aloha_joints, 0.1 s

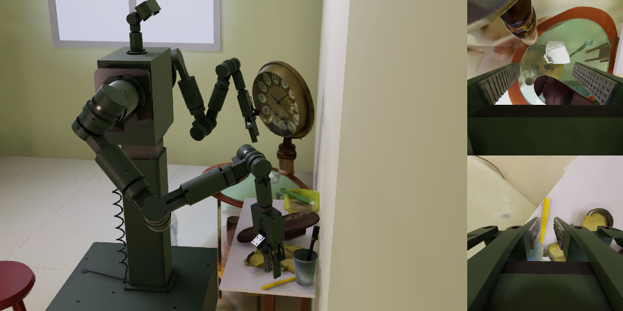R joints 139 -67 56 77 47 -100 -12, 495 -439 63, 11 13 -98, -63 77 3, 26. L joints -108 -87 109 -140 -7 140 -24, 390 424 180, 29 -2 -96, -2 -100 2, 85. Camera 518 -1775 908, -10 93 -34, 99 10 0
[-1.893, -1.523, 1.911, -2.440, -0.120, 2.438, -0.421, 1.00, 2.425, -1.165, 0.970, 1.340, 0.815, -1.740, -0.211, 0.31]

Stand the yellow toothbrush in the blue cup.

[-1.893, -1.523, 1.911, -2.440, -0.120, 2.438, -0.421, 1.00, 2.422, -1.170, 0.964, 1.326, 0.808, -1.724, -0.215, 0.33]
